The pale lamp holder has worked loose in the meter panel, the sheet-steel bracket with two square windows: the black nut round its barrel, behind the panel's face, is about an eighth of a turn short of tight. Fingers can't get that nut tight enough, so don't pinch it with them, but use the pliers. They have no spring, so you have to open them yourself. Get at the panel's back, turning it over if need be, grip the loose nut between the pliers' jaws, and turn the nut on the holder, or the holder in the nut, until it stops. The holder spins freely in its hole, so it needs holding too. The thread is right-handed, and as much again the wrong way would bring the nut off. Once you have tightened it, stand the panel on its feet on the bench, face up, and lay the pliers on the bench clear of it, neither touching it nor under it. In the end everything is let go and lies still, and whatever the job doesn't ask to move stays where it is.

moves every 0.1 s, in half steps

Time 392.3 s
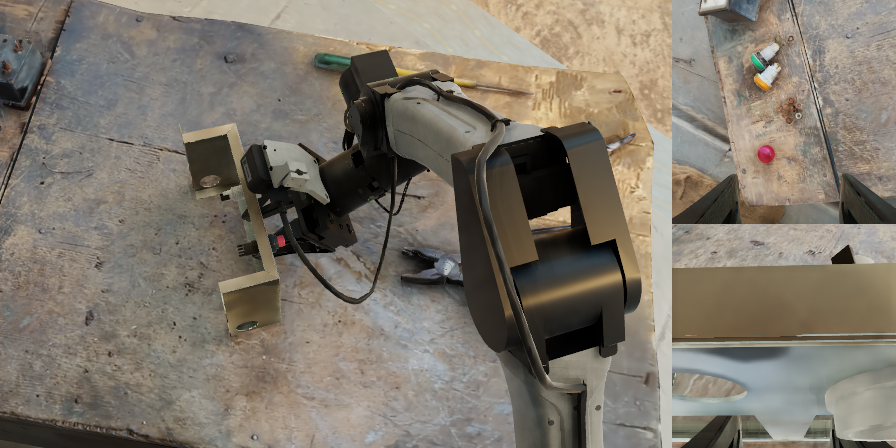C562 R487683340421556475471501596044 L414646319484587546586535464050

hold
R500500500500500500495
R500502500500500500495
R500502500500500500495
R500502500500500500495
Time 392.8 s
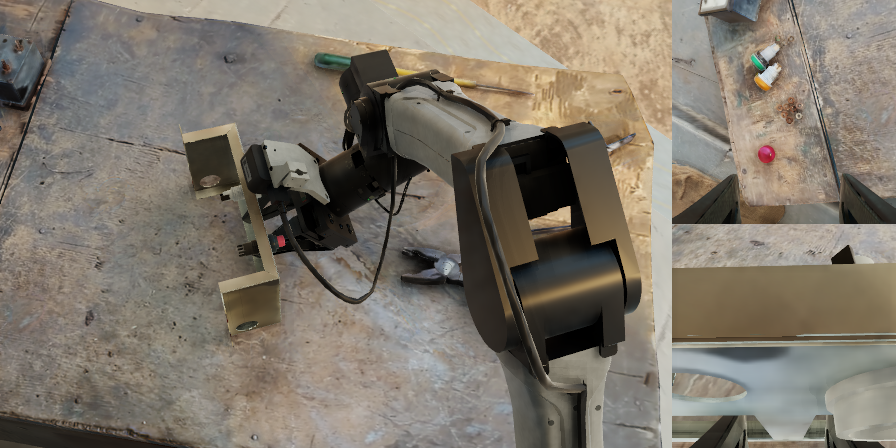C562 R487683340421556475471501596038 L414646319484587547586535464050

R500500500500500500495
R500500500500500500495
R500502500500500500495
R500500500500500500495
R500500500500500500495
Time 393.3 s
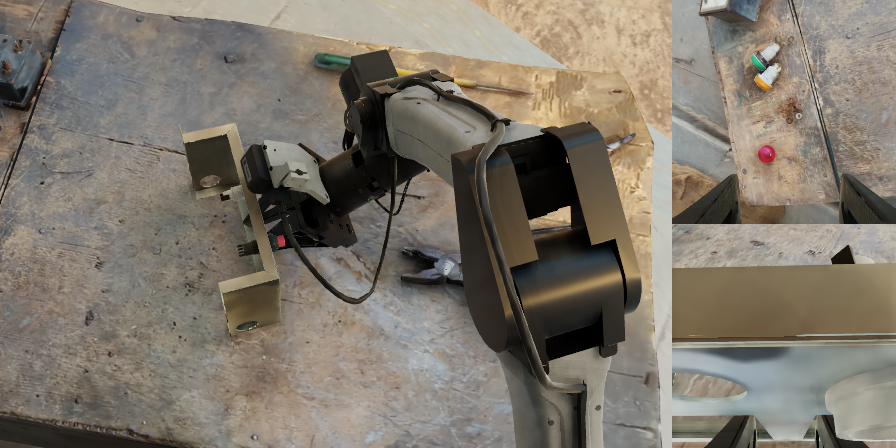C562 R487683340421556475471501596030 L414646319484587547586535464050

R500500500500500500495
R500502500500500500495
R500500500500500500495
R500500500500500500495
R500500500500500500495
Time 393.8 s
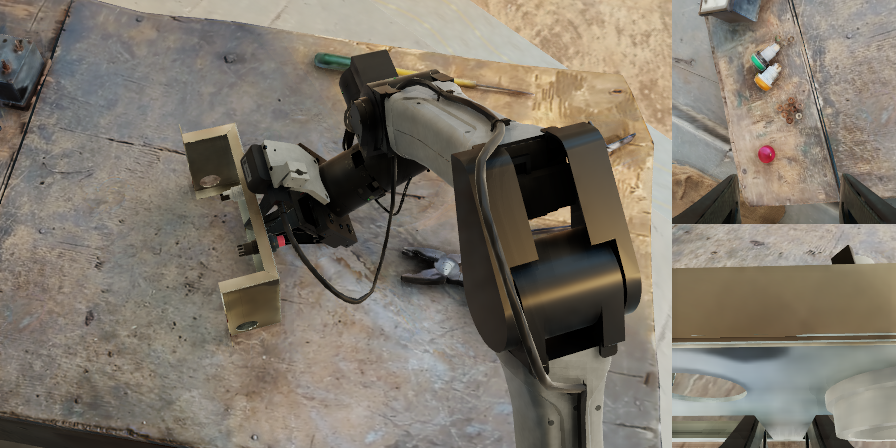C562 R487683340421556475471501596021 L414646319484587547586535464050

R500500500500500500495
R500500500500500500495
R500500500500500500495
R500500500500500500495
R500502500500500500495
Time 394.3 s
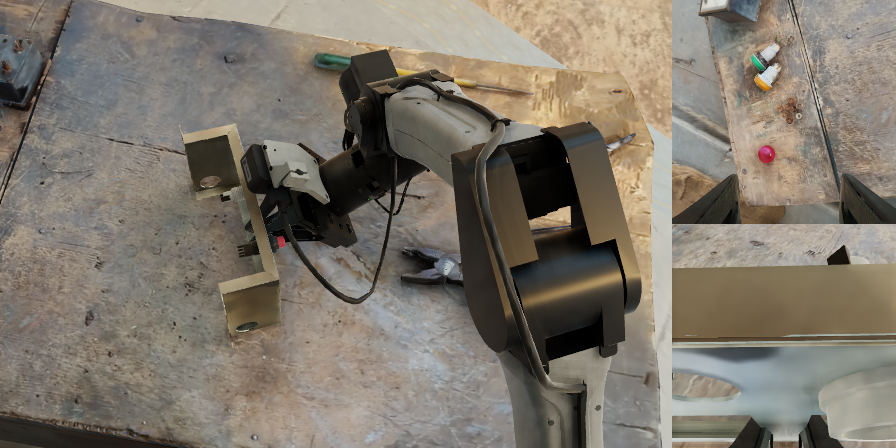C562 R487683340421556475471501596016 L414646319484587547586535464050

R500502500500500500495
R500502500500500500508
hold
hold
hold
hold
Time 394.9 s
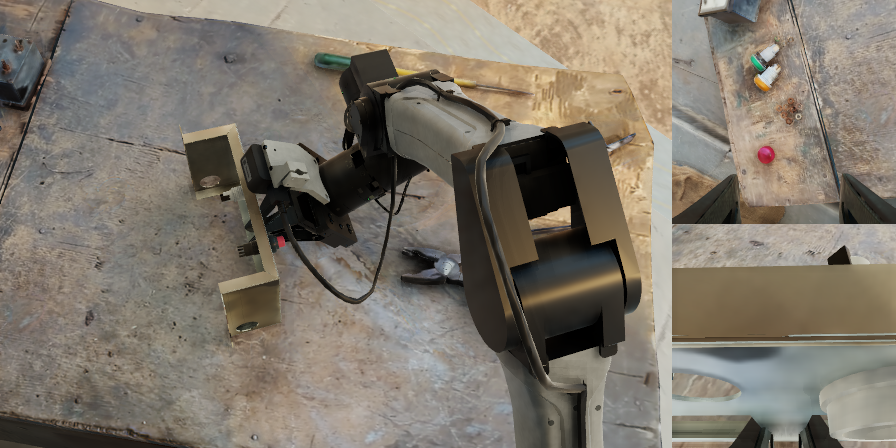C562 R487683340421556475471501596016 L414646319484587547586535463050

R502490500500500498490
R502478500500500496490
R508462499508494477490
R512446499516488457490
R518440506532480435490
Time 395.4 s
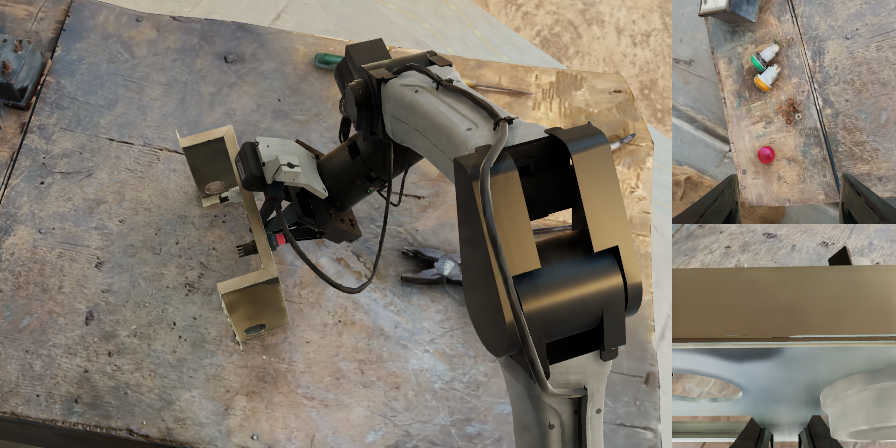C562 R489679338430565472468507595016 L414646319484587547586535463050

R521438512544474422490
R527444517552470415490
R534452519559468411490
R540466522561470409490
R544474522563472408490
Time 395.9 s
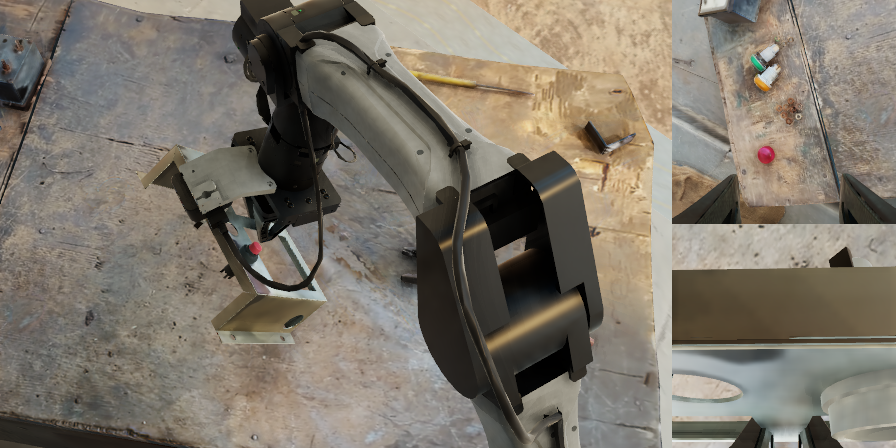C562 R492673337480597483450505586015 L414646319484587547586535463050

R546468524565474410490
R545458528569476410490
R543454532570478420490
R541456532569482428490
R542476526558488441490
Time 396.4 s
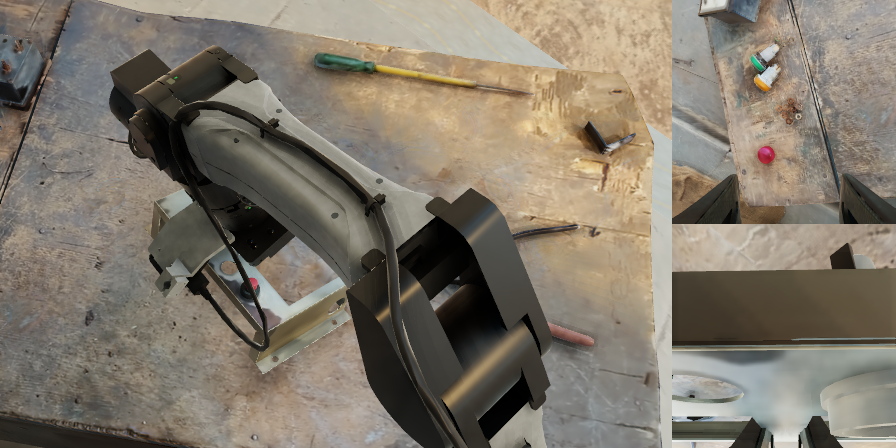C562 R495672337528595517435505576015 L414646319484587547586535463050

R538494526549492452490
R532506523535496467490
R526508521524498478490
R520506518517500486490
R517506514513500489490
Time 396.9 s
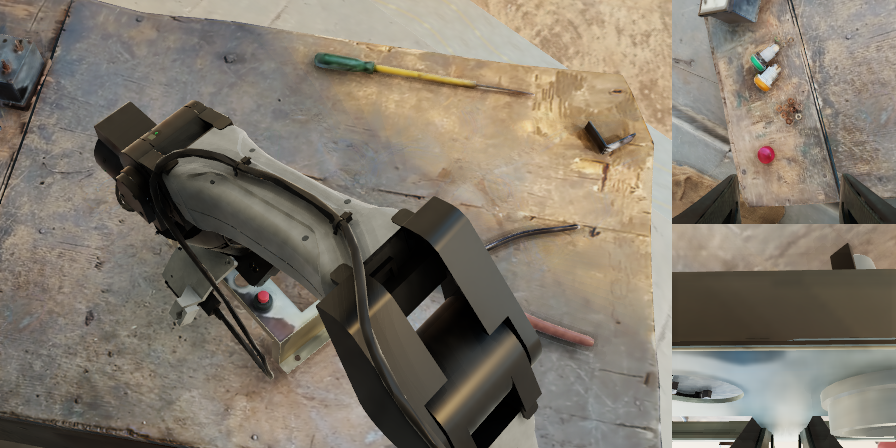C562 R497676340539587531433503575015 L414646319484587547586535463050

R515504509511500489490
R514504505509500489490
R514502503507500491490
R514500503505500490490
R514500503505500492490
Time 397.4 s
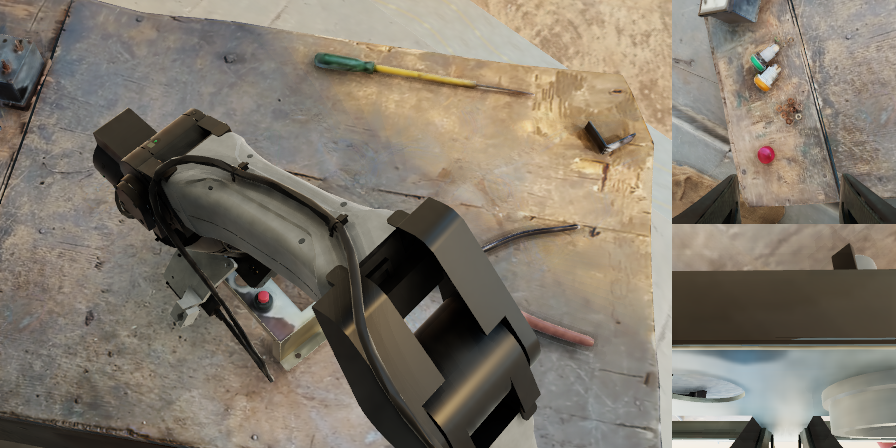C562 R497677340539585534433502574015 L414646319484587547586535463050

R514500503505500492490
R514500503503500492490
R514500501503500492490
R512500501503500492490
R510498501503500494490
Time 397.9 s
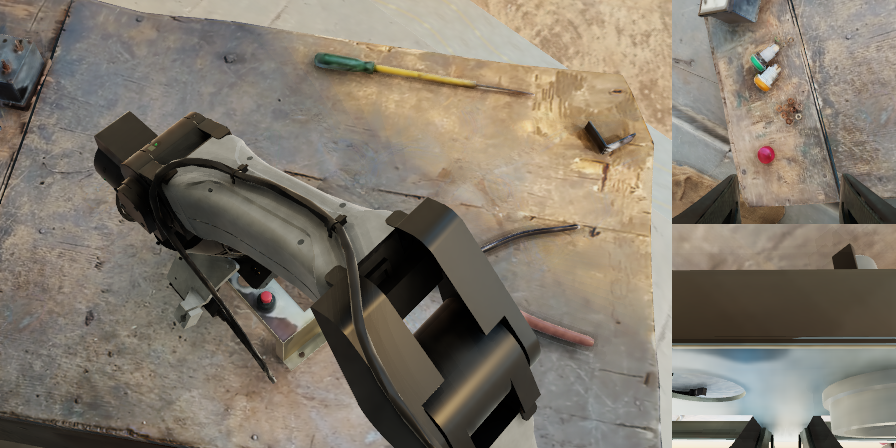C562 R498677340541584535433502574015 L414646319484587547586535463050

R508498503
R504498502
hold
hold
hold
R500498502500500500535
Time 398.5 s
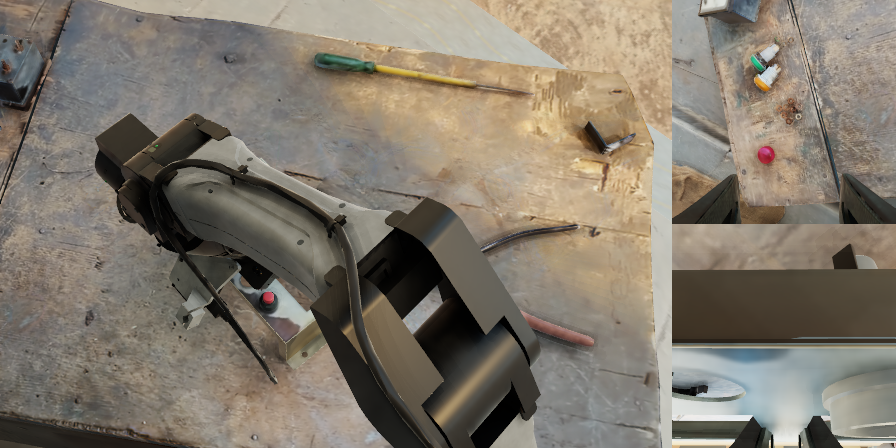C562 R498677340542584535433502574021 L414646319484587547586535463050

R500498500500500500535
R498498502500500500522
hold
R489480493
R477460484
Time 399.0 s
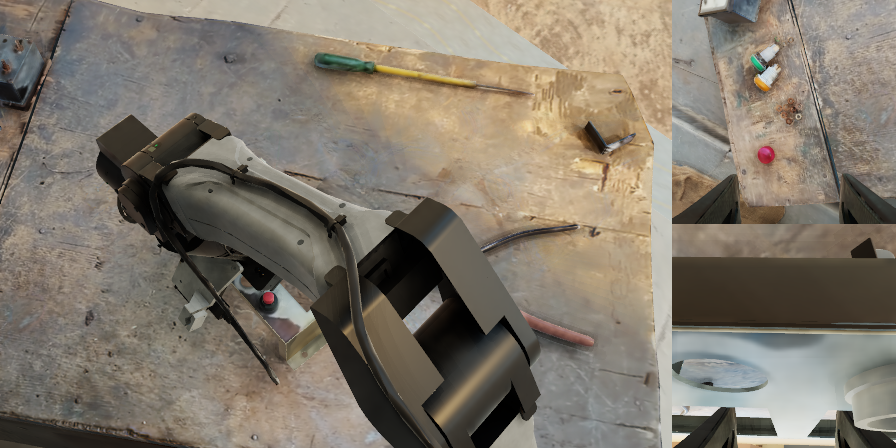C562 R499676339544583534433505574049 L414646319484587547586535463050

R462430480
R446412477507500507500
R444392477507502509500
R450380479507502509500
R461420492507504511500
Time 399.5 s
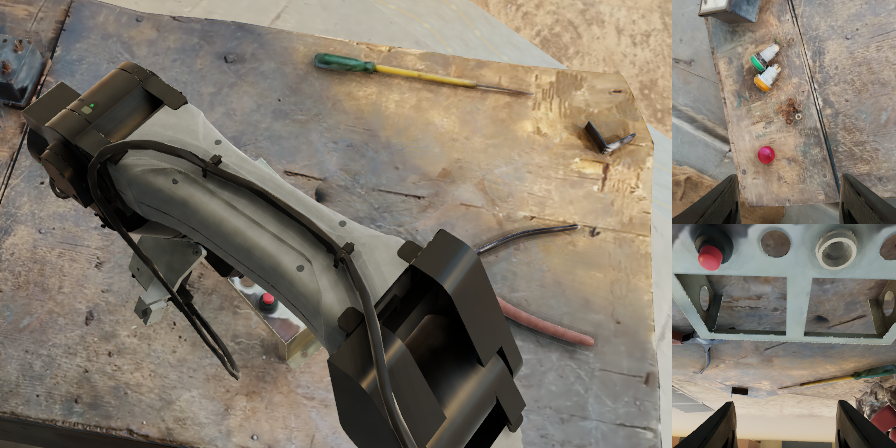C562 R493653334543583536433503574049 L414646319484587547586535463050

R472478499505504509500
R486516499
R490520497
R490518497
R490518497
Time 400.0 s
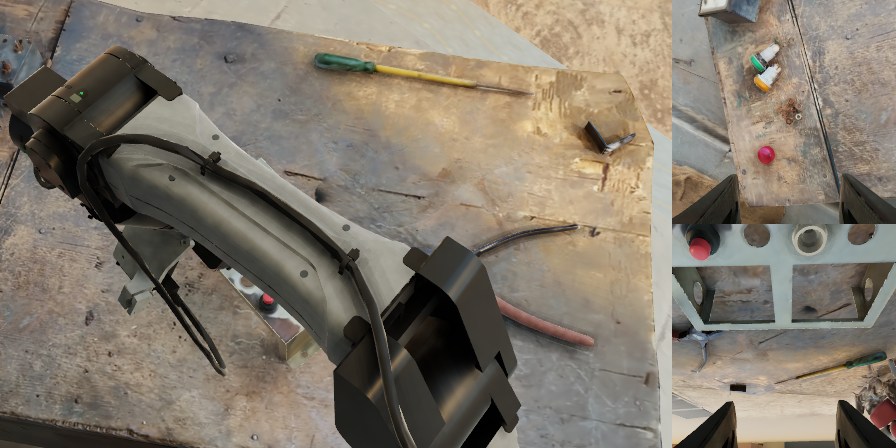C562 R491652334542583537434500575049 L414646319484587547586535463050

R490514497
R490506497
R494498497
R496498498
hold
